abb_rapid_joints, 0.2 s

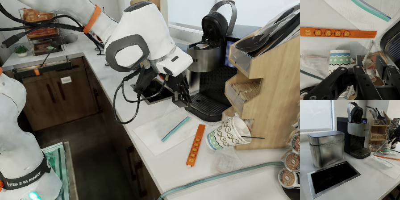R joints -10 -10 0 -147 6 162 26, 530 -97 161, 41 -5 -91, 62 75 24, 29. Camera 204 -545 500, 34 80 -50, 90 -43 -9
MoveAbsJ [-10.4,-10.5,0.0,-147.2,6.2,162.1,25.8], vmax, fine, tool0;
g_MoveTo 29.3;

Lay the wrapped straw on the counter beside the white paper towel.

MoveAbsJ [-13.1,-5.1,0.9,-144.1,4.0,167.7,34.9], vmax, fine, tool0;
g_MoveTo 29.1;
